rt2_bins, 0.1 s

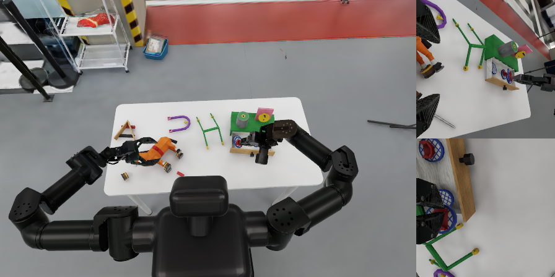R 486 -221 129, 28 38 -88, 7 91 41, 6. L 414 201 217, 32 -79 -52, -94 -21 -26, 75. Camera -96 -15 1280, 47 -2 -88, -3 -100 0

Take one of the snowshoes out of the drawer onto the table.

0 123 135 130 142 126 130 255 127 119 126 122 130 125 54
